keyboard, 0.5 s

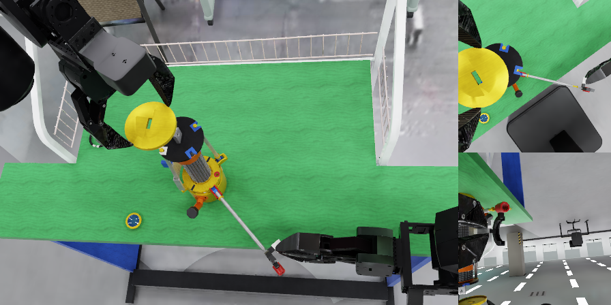R -33 730 143, -99 10 11, -9 -99 12, 7. L -215 579 301, 18 97 -16, -64 0 -77, 80. Camera 874, -15 91 39, 99 16 0

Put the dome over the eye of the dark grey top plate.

R> x7 L> d19 f5 w2 q1 x41
